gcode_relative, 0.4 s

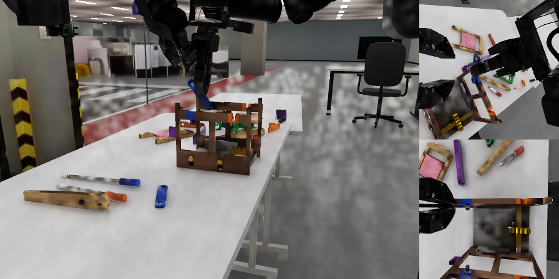R 478 -115 189, 9 0 -100, 3 100 1, 6. L 494 -4 270, -2 -68 -73, -90 33 -29, 36. Camera 174 842 318, 27 -92 -27, -96 -28 0

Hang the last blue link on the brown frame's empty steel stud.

T1 G91 G1 X-0.4 Y-1.0 Z-1.3 A-0.2 B0.0 C0.0 S26.3
T2 G91 G1 X0.0 Y0.0 Z0.0 A0.0 B0.0 C0.0 S36.6
